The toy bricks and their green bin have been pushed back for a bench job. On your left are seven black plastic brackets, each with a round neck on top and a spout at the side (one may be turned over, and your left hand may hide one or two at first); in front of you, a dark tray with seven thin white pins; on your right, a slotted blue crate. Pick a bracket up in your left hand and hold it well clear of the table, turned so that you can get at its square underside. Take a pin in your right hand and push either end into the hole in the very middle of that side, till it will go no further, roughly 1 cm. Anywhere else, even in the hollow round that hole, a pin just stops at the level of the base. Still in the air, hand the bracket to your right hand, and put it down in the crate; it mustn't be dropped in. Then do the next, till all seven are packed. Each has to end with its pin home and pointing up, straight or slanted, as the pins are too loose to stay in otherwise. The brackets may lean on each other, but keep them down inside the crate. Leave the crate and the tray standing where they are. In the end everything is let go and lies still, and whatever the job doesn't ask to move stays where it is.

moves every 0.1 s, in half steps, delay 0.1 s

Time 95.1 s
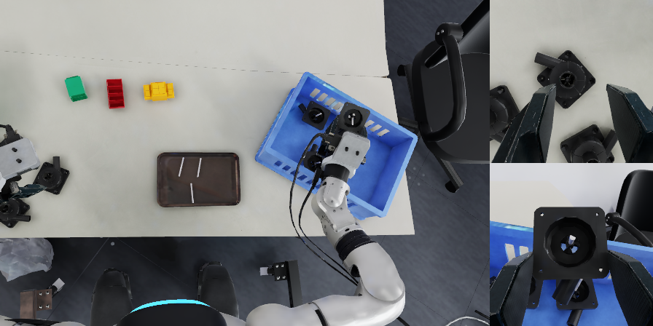C574 R595687305546525585589487456053e583653229 L442703275543589515545493411039e428657224

R601550458458566534490 L484502505505500512500
R579548456464554542490 L490496505504498506500
R562540457469548546490e498530498 L490494505
R544532468482536541490 L488496505
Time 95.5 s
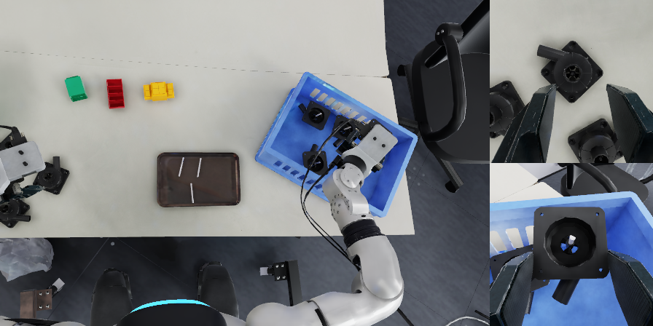C574 R606695300561552560573491432053e583654231 L441704275539591515543496410039e428657224

R535518478490528535490 L488496505
R537520492497516518490 L490496505
R534542496498508508490 L494496504
R532542496 L496496504
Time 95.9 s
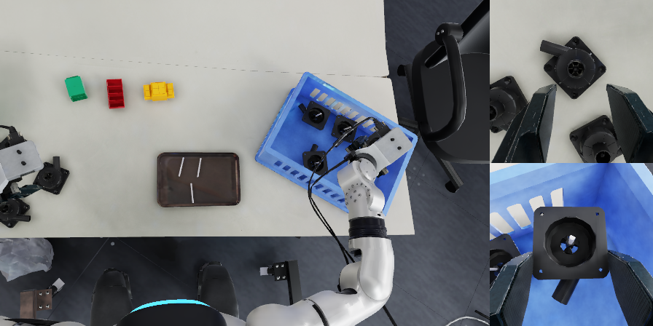C574 R610701298556568547563502423053e581660232 L440704276538591516544497410039e428657224

R530536494498502494490 L498496502
R524528493498502492490e488530503
R518522495498502492490e488530501
R516512493496500494490
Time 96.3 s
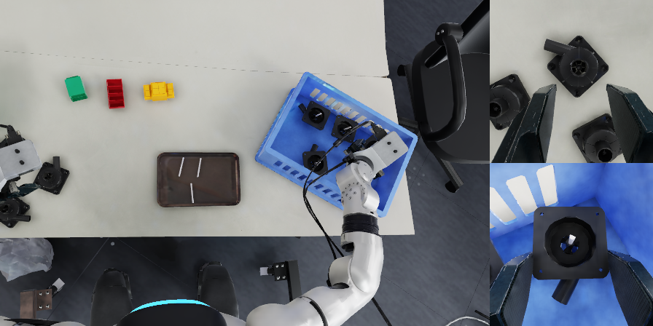C574 R612709299556568548563503422053e579665234 L440703276537591517545498411039e428657224

R519506489496500494490
R515506491496500494490
R511504491496500494490
R511504491496500496490
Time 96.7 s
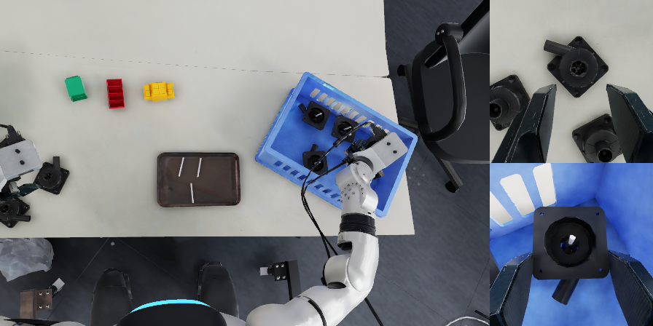C574 R613710298557567548563502422053e578666234 L440703276537591517544498410039e428657224

R509504490494500496490
R509504490494500496490
R509504488494500496490
R509504490
R506504492
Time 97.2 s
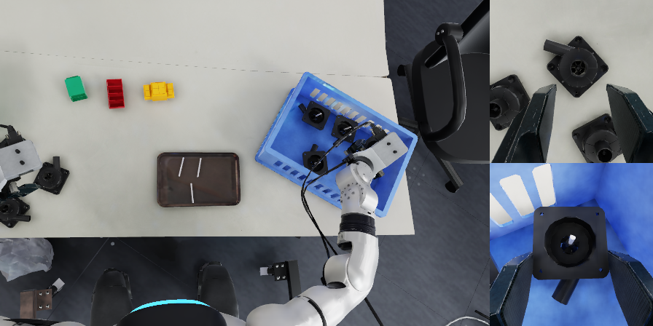C574 R613710298557567548563502422053e578666234 L440703276537591517545498410039e428657224

R506504492
R504504494
R504502494
R504502494
R502502496
R502502496
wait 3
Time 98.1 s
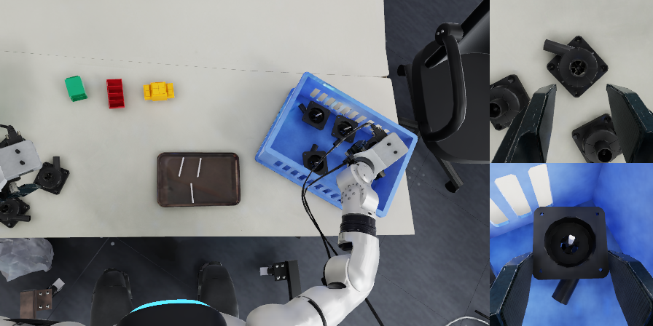C574 R614710298558567547563500423053e578666234 L440703276537591517545498410039e428657224

hold
R500502500500500500514
R500502500500500500511
R500502500500500500508
R491490518508498502500
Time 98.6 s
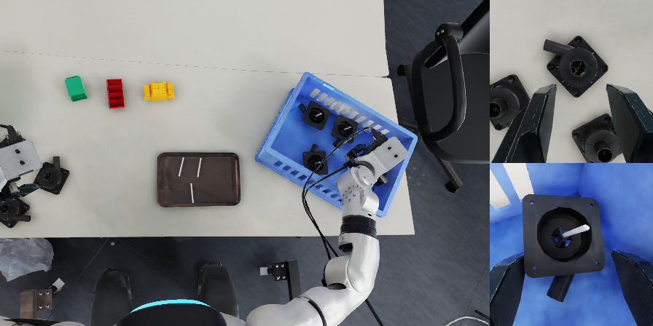C574 R616712295559568543561496421063e578667233 L440703276537591517545498410039e428657224

R491488518508498502500
R493490512506498500500
R496484506
R498478504
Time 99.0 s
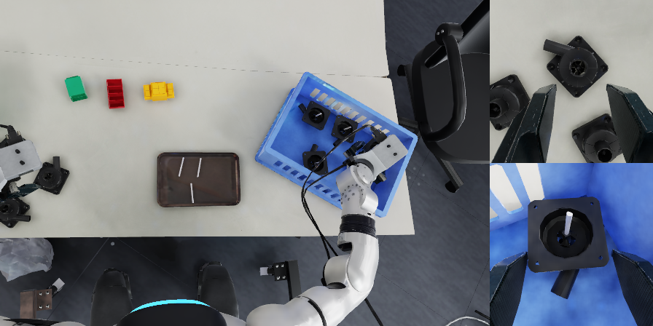C574 R614710297558567546563499422063e578666234 L440703276537591517545498410039e428657224

R502466500
R502456498
R490436503500494496500
R479420511505488490500e511486485
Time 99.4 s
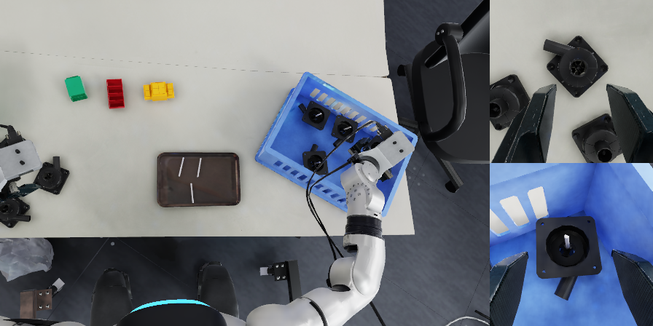C574 R615702297560565547563498423063e580664232 L440703276537591517545498410039e428657224

R432422526507470480500e507500482
R396426540508456472500
R363434544510448472488
R354448538509450478488
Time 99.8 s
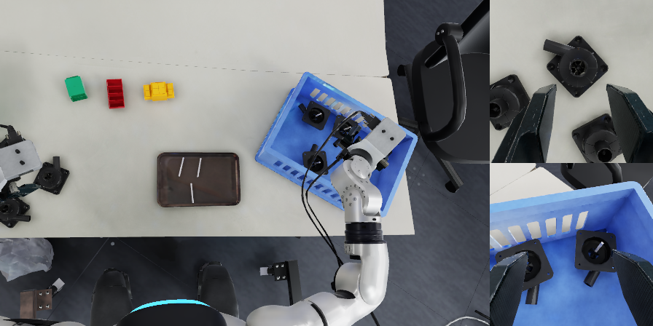C574 R599690303554556562579492439058e581663230 L440703276537591517545498410039e428657224

R348460527511452487482
R343468517511452491487
R344474501510452495482
R342478491508452496487e479530517
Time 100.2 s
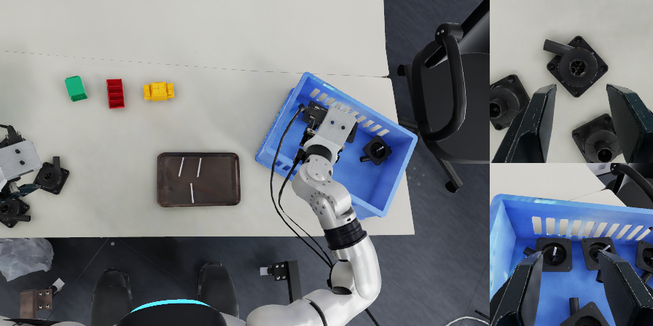C574 R572684307536549579593490464034e579665232 L440703276537591517545498410039e428657224

R345488475504452500481e477536515
R348496463504450500487
R361508444498454502494
R362526430492454506500
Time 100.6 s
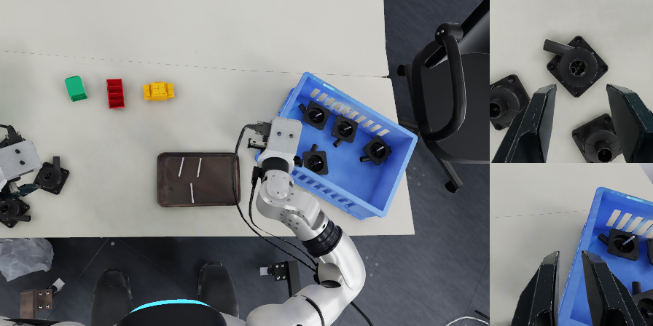C574 R545684301511548587599491493016e575671234 L440703276537591517545498410039e428657224

R377548411482458507500
R389564400474462507500
R408580389464470506500
R420588383460474506500
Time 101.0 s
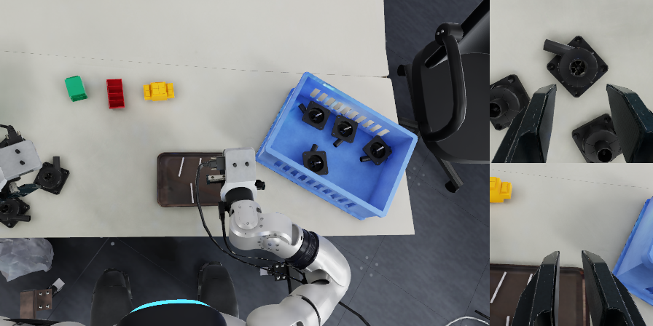C574 R526693285490559580599497515016e571678233 L440703276537591517545498410039e428657224

R440586392460484502500
R453576405462490500500
R466562430468496496500
R473554444474500493500
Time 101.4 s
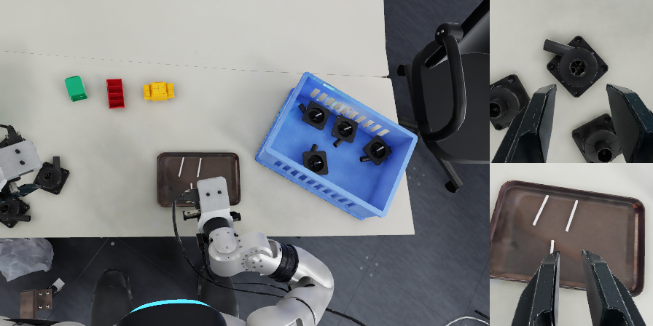C574 R517706269485574565598501522016e567683231 L440703276537591517545498410039e428657224

R484534467484500493500
R491520477490500497500e505482522
R493512484492500500500
R493506488494500502500
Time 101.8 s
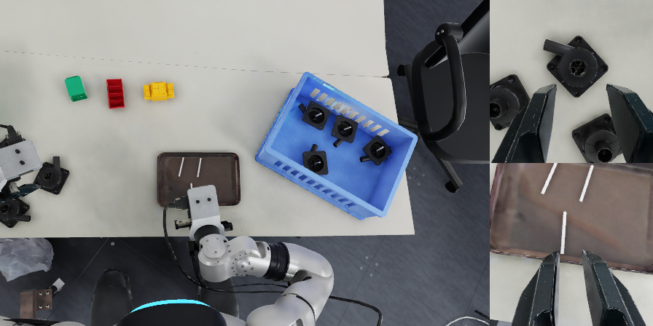C574 R516710266487578561598500521016e566682234 L440703276537591517545498410039e428657224

R495504490e496506494
R497506488e497512488
R496502494e497510488
R496498498
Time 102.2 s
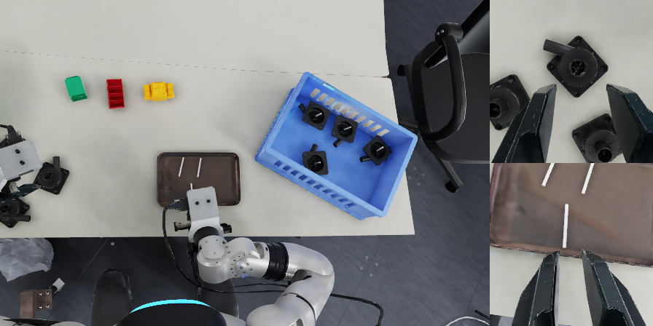C574 R516710265488579560598500520016e566682234 L440703276537591517545498410039e428657224

R496498498
Re498506494
Re499510490
Re497510488
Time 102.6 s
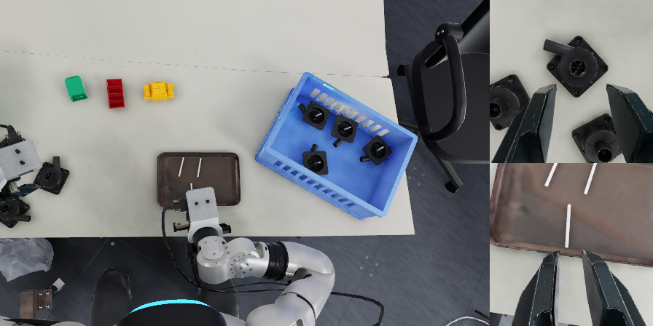C574 R515710265487579560598500521016e566681235 L440703276537591517545498410039e428657224

Re497510490
R499512512 L506514504
R497522524 L510528507
R496528532 L512536507
R496524536 L512536505
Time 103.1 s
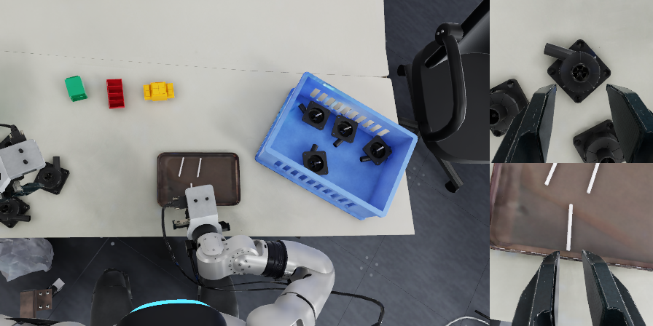C574 R514713267487580558598501521016e566681235 L441706277538591517545498411039e429658225

R497524526 L512534505
R501524516 L512532505
R502518508 L510526503
R502514504 L508520502
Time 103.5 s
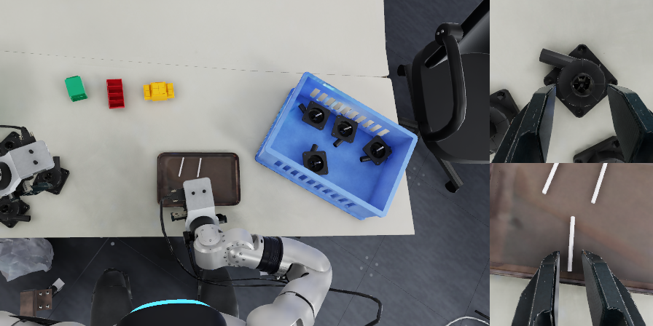C574 R514717270486579559598501521016e565682236 L443711278538591517545498411039e430661226

R502510500 L504512500
R502508498 L504508500
R504508498 L504504500
R504508498 L504504500
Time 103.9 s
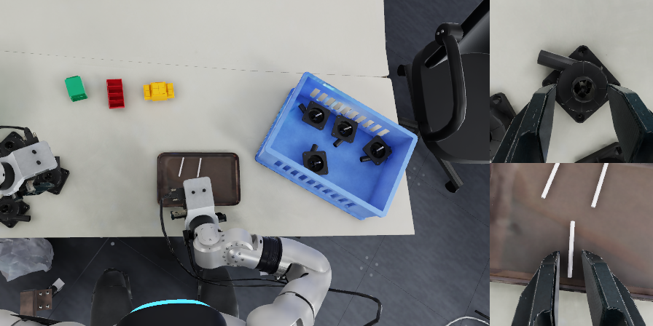C574 R513717271486579560598501520016e565682235 L443712278537591517545498411039e430662226

R504508498 L504504500
R504508496 L504504500
R504506496
R502506496
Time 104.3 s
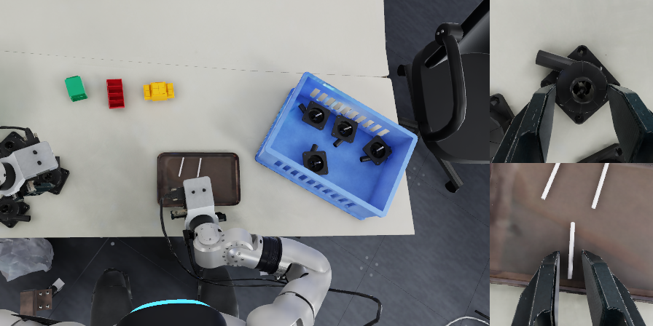C574 R513717271486579560598502520016e565682235 L443713278537591517545498411039e430662226

R502506496
R502504496
R502504496
R502504496
R502504498
R502504498
R502504498
R502504498
R502504498
R502504498
R502504498498500498484 L500500500500502500460
R502504498498500498484 L500500500500502500460
R504502498 L500500498500502500475
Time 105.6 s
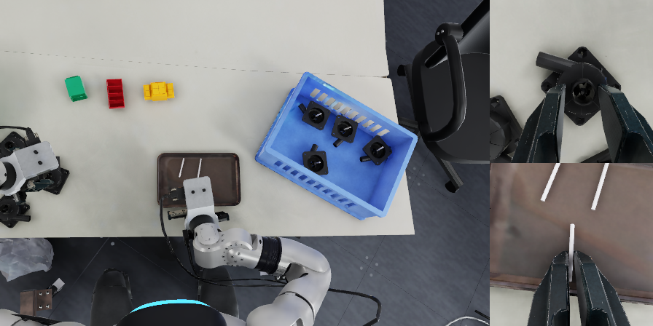C574 R514717271488579560598500520002e565682235 L444713278537591517544498410017e430662226

R500502496 L500500498500500500484
R500502496 L500500498500500498484
R500504496 L498500498500500500484
R500504496
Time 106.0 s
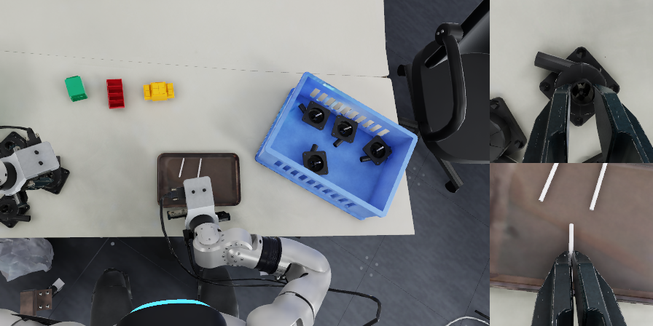C574 R514717271488579560598500520002e565682235 L444713278538591516543498410017e430662226

R500504496
R500498502
R500492508
R500484508 L498482500
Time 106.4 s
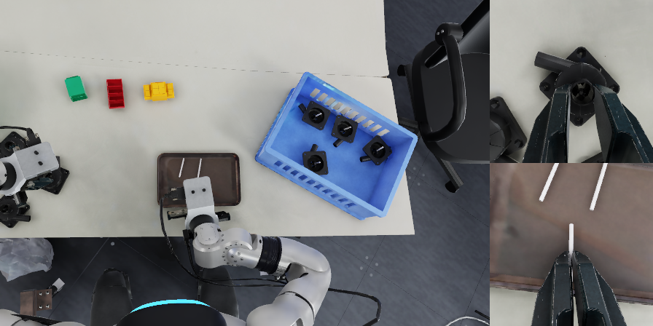C574 R514717271488579560598499521002e565682236 L444713278538591517544498410017e430661226

R500474508 L500464500
R499458518514492497500 L516446501495494480490
R496442530528484494500 L534436502494488460490
R498436538547472485500 L548438503491482445490
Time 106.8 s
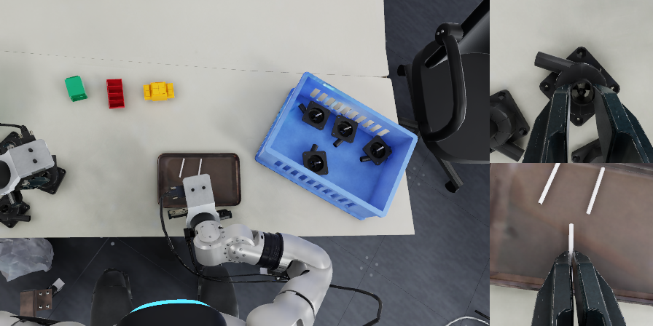C574 R515714273488578561597495526002e566680238 L445706277544588515547492412017e430660226

R500436538561464477500 L554444503489482441490
R502436536568460470500 L562450503487482439490
R500432536570460468500 L566452504488484437490
R498430534570460466500 L564454504488484437490
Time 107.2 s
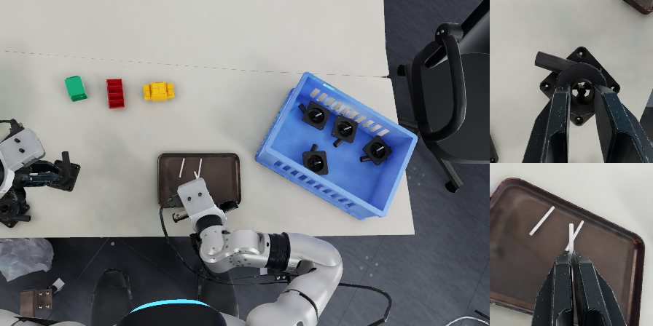C574 R516707277485559579587470539002e569676239 L453698278567573516550472418017e430660226

R496430530568462464500 L562454505486486435490
R495426526568462464500 L562454507486486435490
R493426524568464462500 L560454507486486437490
R491424520568464460500e514468505 L558454507486488437490
